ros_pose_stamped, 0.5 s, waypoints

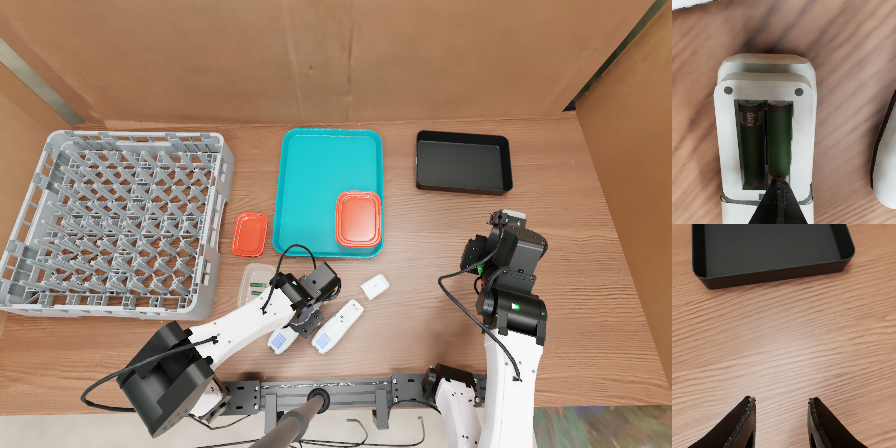R 286 -341 234, 68 -22 -70, -29 -96 2, 21. L 170 58 39, -3 5 -100, -68 -74 -1, 0. Camera 54 -33 945, 37 0 -93, -4 -100 -1
right_pose: {position: {x: 0.2856, y: -0.3409, z: 0.2341}, orientation: {x: 0.913, y: -0.132, z: 0.381, w: 0.065}}
right_gripper: {position: 0.0211}
left_pose: {position: {x: 0.1700, y: 0.0583, z: 0.0387}, orientation: {x: -0.931, y: 0.363, z: 0.023, w: 0.015}}
left_gripper: {position: 0.0000}

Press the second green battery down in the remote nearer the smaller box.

right_pose: {position: {x: 0.2857, y: -0.3406, z: 0.2342}, orientation: {x: 0.912, y: -0.133, z: 0.381, w: 0.065}}
right_gripper: {position: 0.0223}
left_pose: {position: {x: 0.1740, y: 0.0590, z: 0.0331}, orientation: {x: -0.932, y: 0.363, z: 0.010, w: 0.008}}
